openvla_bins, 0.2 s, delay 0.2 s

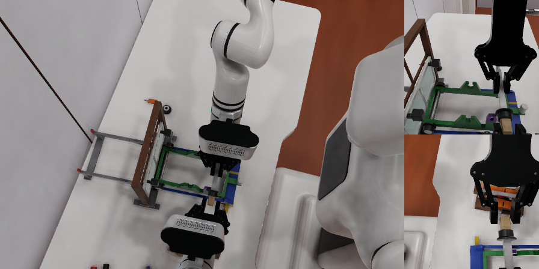R 32 78 848, -7 68 73, -98 -18 7, 10. L 17 150 818, 16 -44 88, 98 19 -8, 22. Camera 949, 0 -37 -93

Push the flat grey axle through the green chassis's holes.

128 128 128 128 128 128 0 129 127 129 128 128 128 91
